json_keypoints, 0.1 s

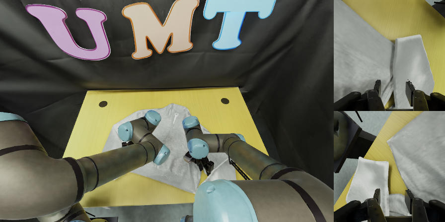R 265 -237 50, -44 -29 -85, 64 57 -52, 44. L 373 170 52, -19 49 -85, -21 83 52, 44. Camera 15 -21 901, 61 -3 -79, -4 -100 1
{"right": {"points": [316.8, -201.7, 152.3, 244.2, -254.7, 66.6, 284.9, -218.4, 33.5]}, "left": {"points": [395.5, 111.9, 154.5, 365.9, 196.9, 68.9, 379.5, 144.1, 35.6]}}

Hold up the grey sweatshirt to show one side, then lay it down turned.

{"right": {"points": [316.7, -201.9, 152.6, 244.3, -254.7, 66.8, 284.9, -218.6, 33.8]}, "left": {"points": [395.4, 111.8, 154.3, 366.0, 196.8, 68.7, 379.5, 144.1, 35.4]}}
